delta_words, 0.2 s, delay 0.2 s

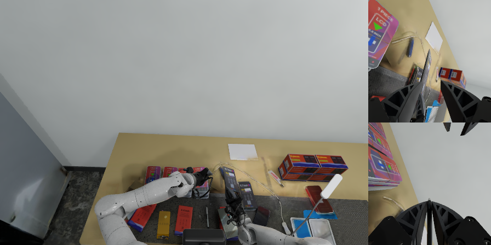R 289 1124 495, -31 0 95, 37 -92 12, 7. L 166 1022 532, 67 57 47, 46 -82 33, 39. Camera 1292, 2 74 68, 100 -2 0

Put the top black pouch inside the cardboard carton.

R left 50 up 48 near 23 tipaway 3 ccw 13 tipleft 17 close 7 L right 0 tipaway 0 open 1
